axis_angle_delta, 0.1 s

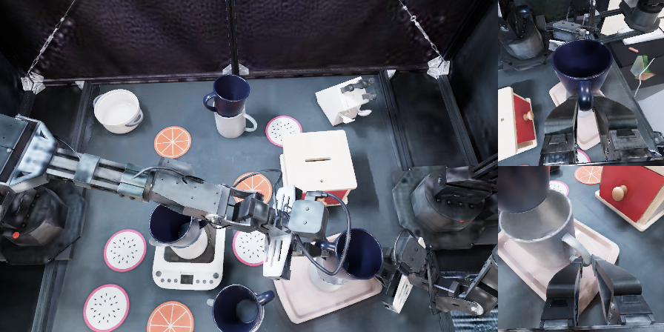R -120 -261 54, 47 71 -53, 83 -56 -2, 9. L -133 -152 208, -18 -80 -57, -97 23 -1, 10. Camera -285 -27 839, 45 0 -89, -3 -100 -2

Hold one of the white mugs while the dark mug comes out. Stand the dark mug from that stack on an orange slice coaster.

right position: 0.0 0.0 0.0; gripper: 0.0
left position: 2.0 1.7 0.4; rotation: -0.76 0.31 0.57 2.0; gripper: 0.0
